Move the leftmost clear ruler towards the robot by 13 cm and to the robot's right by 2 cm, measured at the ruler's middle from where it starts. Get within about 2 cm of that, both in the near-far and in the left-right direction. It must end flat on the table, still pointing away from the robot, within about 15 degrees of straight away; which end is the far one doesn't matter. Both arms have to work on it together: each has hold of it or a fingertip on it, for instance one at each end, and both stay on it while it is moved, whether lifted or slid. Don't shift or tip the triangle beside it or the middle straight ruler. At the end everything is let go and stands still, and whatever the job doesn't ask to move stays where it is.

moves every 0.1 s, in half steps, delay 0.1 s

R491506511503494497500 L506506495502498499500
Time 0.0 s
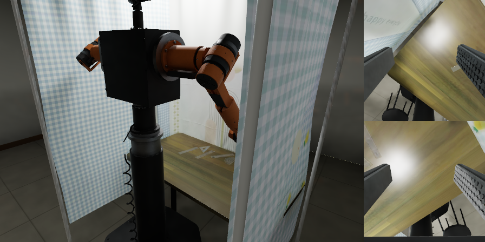C520 R592611487501600501510501400073e557591457 L460602626498600502600502504072e442577577

R483512514505490496500 L515512490
R469520526507482496491 L522520486499496496491
R460526536510476494491 L529526481500492494492
R448536550515468493485 L538534473502490493485e487526472
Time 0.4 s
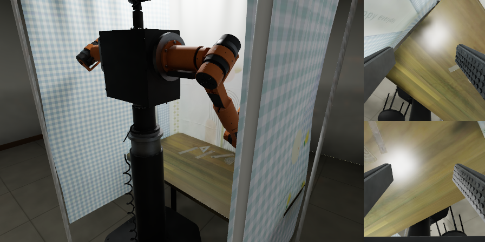C520 R586615494504600508523507403064e549594456 L464607623501600502600499508064e441579573

R440542559518464490492 L542542469501490492491e480532470
R435544560518462490486 L544544468501492492485
R435544560518462490491 L544544468501490492491
R437546559518462490486 L544542468502490490486e479528466
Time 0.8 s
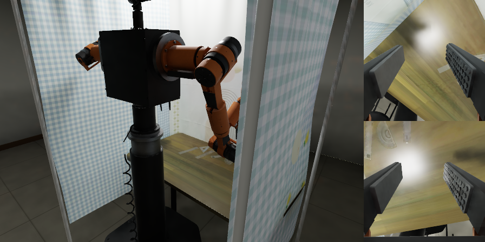C520 R571625510508596527555518419044e531600448 L474617616509600505598491518045e438586564

R438546557517462489492 L542544467502490490492e470532473
R437544559517462489486 L541546468502492493486
R438544560518462490492 L544544468502490493491
R438544557516462491487e483512443 L544542468501490492486e475524474
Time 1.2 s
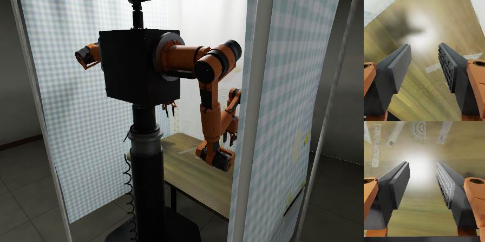C520 R558633523506591540576522439028e521603439 L482625611514599508596485524029e434591557

R440544556515462490492e494510447 L542544467501490492491e465526483
R441544558517462489486 L544544468502492490486
R440544559517462489492 L542544469502490490491
R441546558517462489490 L542542469502490493490e473518484
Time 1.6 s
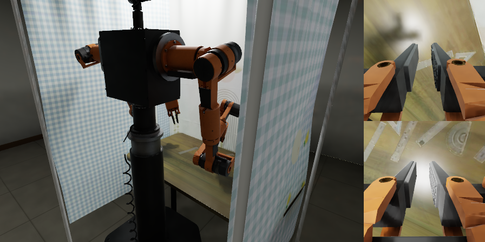C520 R542643540498584555594521472009e519605429 L492635604521597511592477533009e428596550

R443544559518462490500 L544542468502490493495e466518494
R443544559517462489493 L541544471501490492492
R444542561518464487500 L542544469501490492500
R444542561518464490500 L542544469504490492500e474514491
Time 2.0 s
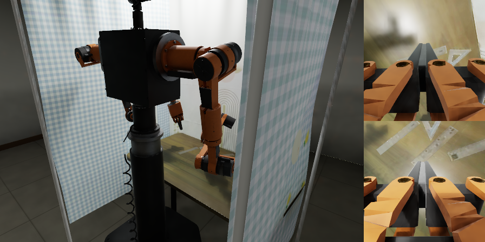C520 R529651552488577563599515500000e521606428 L500644599525596513588471539000e424598547

R444544561518462490500 L544542468504490492500e470514505
R448538557515464490500 L539538472502492493500
R453536550514468491500 L535534476502492493500
R465528543512474492500 L532528478502494493500e483506511
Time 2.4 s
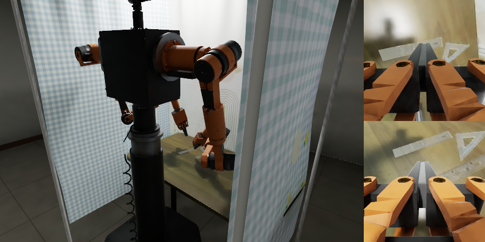C520 R516661565474569567595505532000e527605432 L509653592530594518582465545000e419601545

R472524535510480494500 L526524481500496494500e479506528
R479516525507486496500 L517518489500498497500
R487514516503490497500 L513510494
R498506507 L509504495e495500522
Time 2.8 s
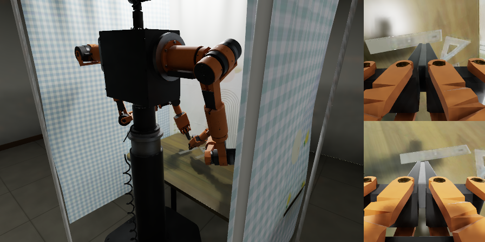C520 R511664571469567568591500541000e529605437 L512657589532593518581463546000e417601547

R504500499 L504500499e491500523
R505502496
R506502498
R506502498
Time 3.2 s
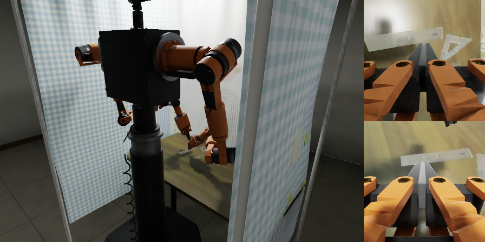C520 R511664571469567568591500542000e529605438 L513657589532593518581463546000e417601550

R503502497
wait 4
R494504505 L508510506
R486508512 L516522513500502503500
R477514519 L524534519496506508500e520482561
R471520525 L532544525495508510500e529474578
R467520526 L536544533496510508500
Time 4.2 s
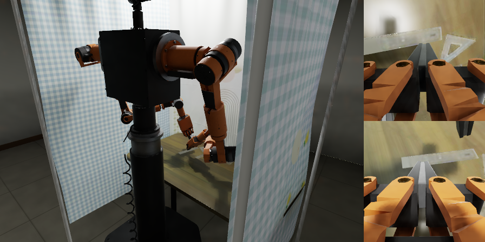C520 R507667574469567567591500541000e528604441 L517664593528595515584468544000e422598557

R467518526 L534546531496510508500
R476512521 L525536521497506505500
R485508513 L519520516498504504500e522474544
R492504506 L509508508e510482536
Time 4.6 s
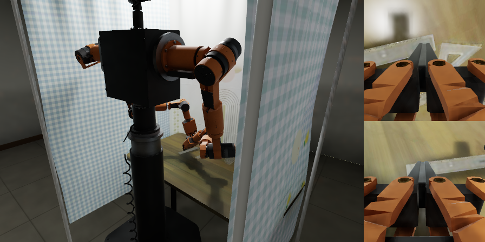C520 R502671578469567567591500541000e525603445 L523672597524596511588473540000e428593565

L501502504
hold
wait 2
R497502505 L501502502
R495504510 L503504503
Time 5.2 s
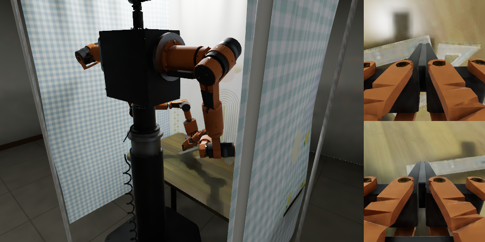C520 R501671579469567567591500542000e524602447 L524672598524596511588473540000e429591569

R492506515 L504508505
R490510519 L505512506e504488523
R490510519 L505512506e502488527
R492510515 L505508506
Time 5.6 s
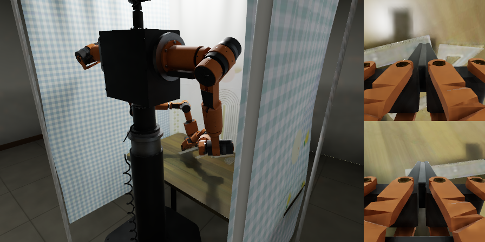C520 R499673583469567567591500542000e524601451 L525675599524596511588473540000e430590571

R495512510 L503512503
R497514505e512498508 L501514502
R500516497e516500500 L497514500e496496514
R504518492 L492512496e490498516
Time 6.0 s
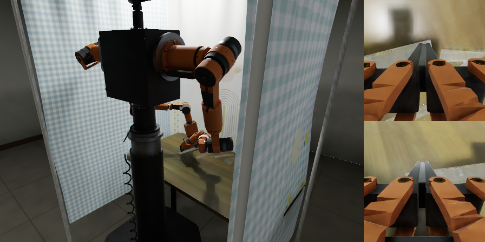C520 R498676584469567568591500542000e524601452 L525677599525596511588473540000e429589572

R502514487 L488510492500498500500
R498506486 L487508490
R495506478 L484506485498496501500
R492508472500496500500 L480504480500494503500
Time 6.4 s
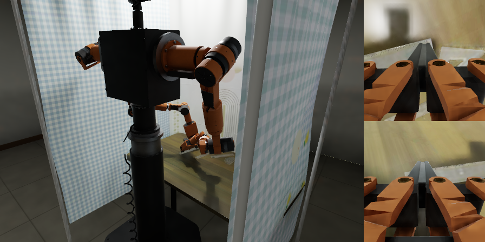C520 R498676582469566569591499541000e525601450 L524677598526596512587472541000e427591573

R488506468e511510473 L475506474501492502500
R486504465497496500500 L474506469500492500500e473514496
R485508460497494500500 L473506468498492501500e475512498
R484508459500494500500 L471504469498492501500
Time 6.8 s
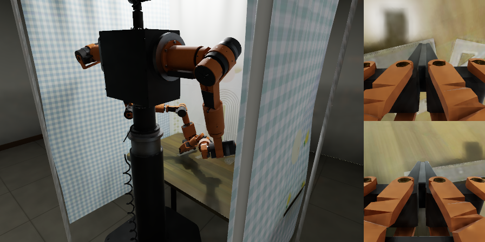C520 R495676576467566568590500544000e526603444 L520677592525596514584471546000e422594570

R485506460500494500500 L473506468498492501500
R485506460 L474506469500492503500
R485506460497496500500 L473506468500492503500
R485506460497494500500 L473506468498492501500
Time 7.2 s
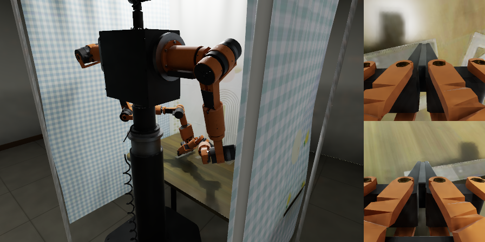C520 R492676568464565567588500548000e526605436 L514677585524596516581472552000e417597566

R484508459499494498500 L473504468498492501500
R484508459497494500500 L472504466498490501500
R485506460 L473506468498490501500
R485506460500496500500 L473506468498492501500
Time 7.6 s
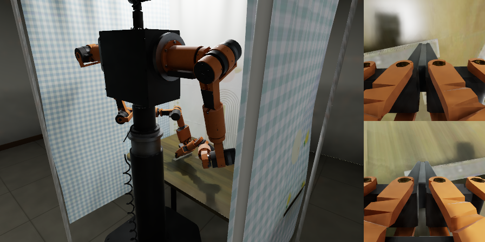C520 R488676560462565565586499551000e525606430 L509677579523596517577472558000e413600560

R485506460500494500500 L472506466500492503500
R486506462 L474504469501492502500
R488506468497496500500 L477506473498494501500
R490506472 L481506477498496501500
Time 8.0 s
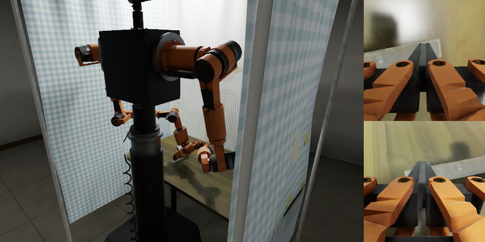C520 R486676554460565564585499553000e525607425 L506677574522596518574471561000e410602556

R493506480 L484504485e491508474
R496506485499498498500 L488504489498496501500e495506475
R495498494 L495502494
R494490500 L500496500
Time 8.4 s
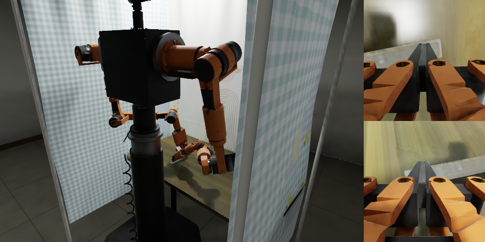C520 R484676552460566563584499554000e525607423 L504677571521596518573472563000e409603552

R497496500
hold
hold
hold
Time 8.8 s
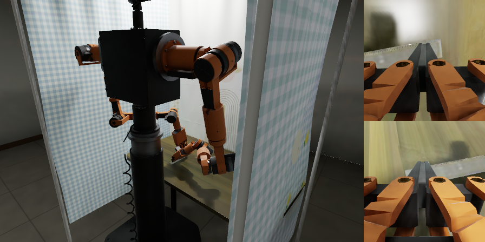C520 R484676551460567563584499554000e524607423 L503677571521596518573473563000e409603552

R498494501 L503494503
R497486503 L505488506
R498474501500500500514 L504474505500500500514
R502468499500500500508 L501464502500500500508
R511454491500500500524 L503448500500500500524
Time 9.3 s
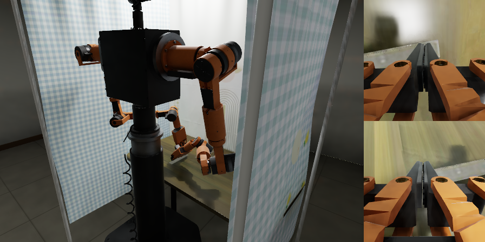C520 R483669551459567562584500555011e525607421 L503671572519597517573474564010e411603553

R515442484500500500517 L503434500502500499517
R525438471500498500532 L503430500502502499533
R535436460500498500523 L501430502500502500524
R542444457500500500531 L501436502500500500532
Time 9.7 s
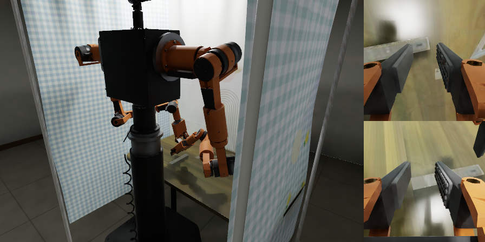C520 R489656544459567562583499555046e528607416 L503657572519597518573474563046e414602554

R543452455500500500520 L503444500500500500520
R536468462500500500522 L503460500500500500523
R527478470500500500513 L503474500499500498513
R514488486500500500508 L503486500502500499509
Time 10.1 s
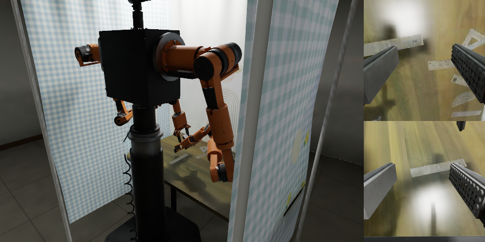C520 R496649537459567562583500555070e532606410 L503649572520597517573474563070e417601554

R503498497 L500496500
hold
hold
hold
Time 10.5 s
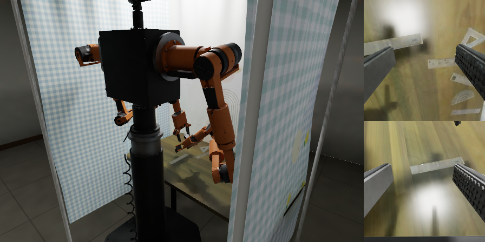C520 R497649537459567562583499555071e533606409 L503649572520596518573473563070e417601554

hold
hold
hold
hold
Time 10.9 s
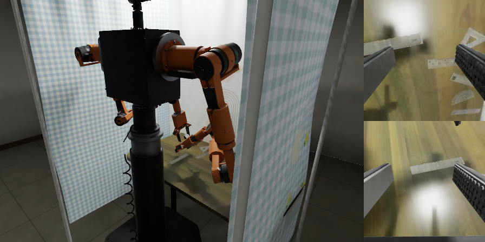C520 R496649537459567562583499555071e533606409 L503649572520596518573473563070e417601554

hold
hold
hold
hold
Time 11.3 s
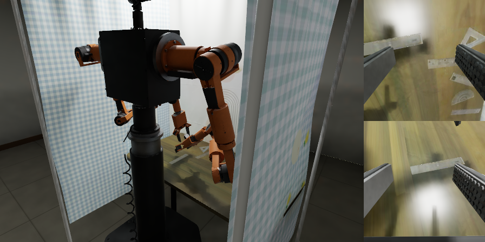C520 R496649537459567562583499555071e533606409 L503649572520596518573473563070e417601554

hold
hold
hold
hold
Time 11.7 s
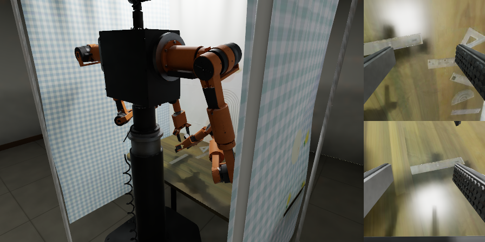C520 R496649537459567562583499555071e533606409 L503649572520596518573473563070e417601554

done
